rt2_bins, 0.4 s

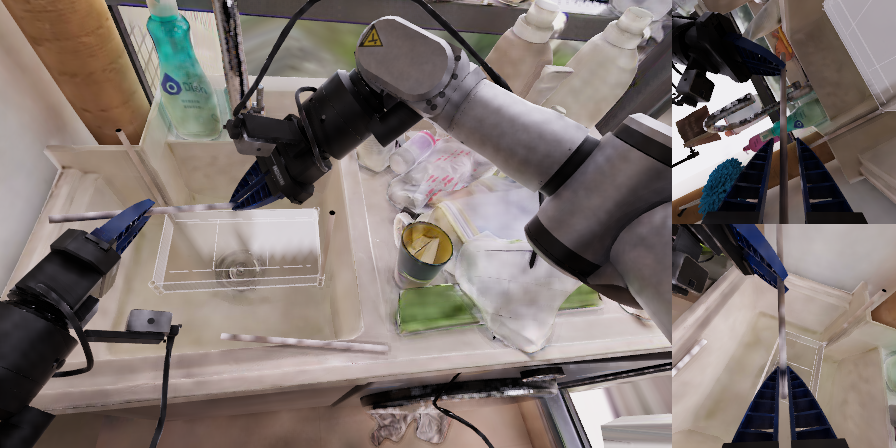R 420 76 97, -18 72 -67, 93 35 13, 8. L 371 191 140, 91 -38 -14, 5 43 -90, 29. Camera 115 7 507, 53 -15 -83, -10 -99 12

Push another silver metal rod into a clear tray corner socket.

0 128 128 128 128 128 128 255 128 128 128 128 127 128 255
